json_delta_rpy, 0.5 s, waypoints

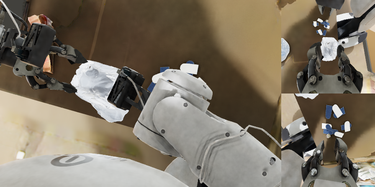R 223 59 53, 13 26 -96, 91 -41 1, 33. L 269 251 133, -25 -70 -67, -96 24 11, 45. Camera 150 -203 849, 11 41 -91, 6 -91 -40

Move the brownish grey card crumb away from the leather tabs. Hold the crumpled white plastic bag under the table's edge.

{"right": {"position": {"x": -2.8, "y": 6.5, "z": -7.7}, "rotation": {"roll": -0.8, "pitch": 0.9, "yaw": 2.1}, "grip": 0.27}, "left": {"position": {"x": -34.5, "y": 30.2, "z": -9.9}, "rotation": {"roll": 4.3, "pitch": 3.8, "yaw": -14.1}}}
